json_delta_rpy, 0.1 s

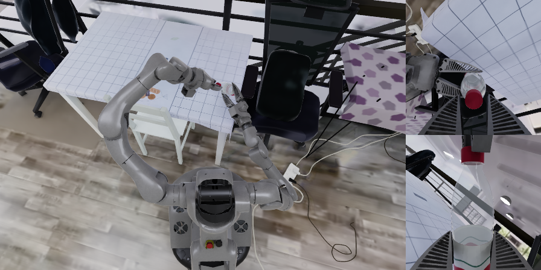R 605 -110 112, 94 33 12, 17 -73 66, 66. L 545 -38 213, 43 -54 -72, 81 58 5, 44. Camera -194 39 1053, 47 0 -88, -2 -100 -1

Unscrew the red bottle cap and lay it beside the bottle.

{"right": {"position": {"x": 0.3, "y": -0.5, "z": -1.0}, "rotation": {"roll": -0.1, "pitch": 0.1, "yaw": 0.0}, "grip": 0.22}, "left": {"position": {"x": 1.1, "y": -0.8, "z": -2.0}, "rotation": {"roll": -0.1, "pitch": 0.2, "yaw": 0.0}, "grip": 0.00}}
